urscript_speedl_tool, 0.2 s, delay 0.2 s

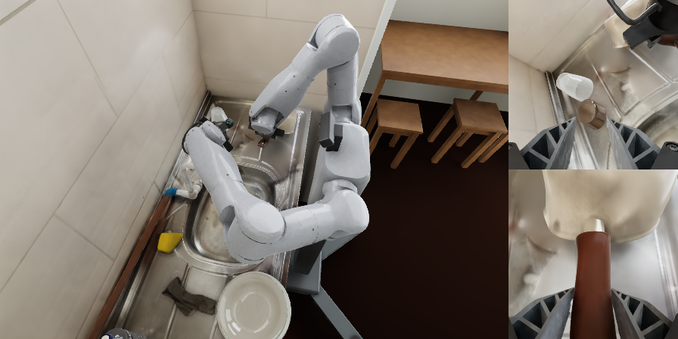R 51 891 811, 8 89 45, 96 5 -28, 31. L -125 764 712, 6 64 77, 67 54 -51, 27. Camera 1024, 0 81 58, 100 0 0

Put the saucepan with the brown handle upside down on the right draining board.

speedl(in_tool([-0.045, 0.000, 0.029, -0.01, -0.01, -0.01]), a=5) # right
rq_move(255) # right
speedl(in_tool([0.000, 0.000, 0.000, 0.00, 0.00, 0.00]), a=5) # left
rq_move(174) # left
